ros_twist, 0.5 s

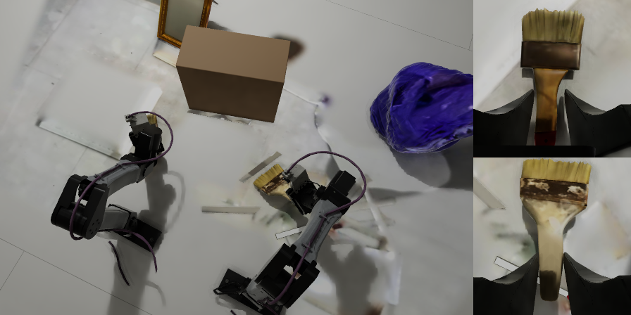R 332 -223 100, 16 57 -81, 95 -31 -3, 31. L 293 329 35, 54 56 -64, 72 -69 0, 40. Camera 66 -144 1178, 26 14 -95, 46 -89 0

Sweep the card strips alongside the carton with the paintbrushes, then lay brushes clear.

right_twist: {linear: {x: 0.054, y: 0.105, z: 0.018}, angular: {x: -0.11, y: 0.01, z: -0.02}}
right_gripper: {position: 0.000}
left_twist: {linear: {x: 0.001, y: 0.001, z: -0.007}, angular: {x: 0.01, y: -0.01, z: 0.01}}
left_gripper: {position: 0.061}
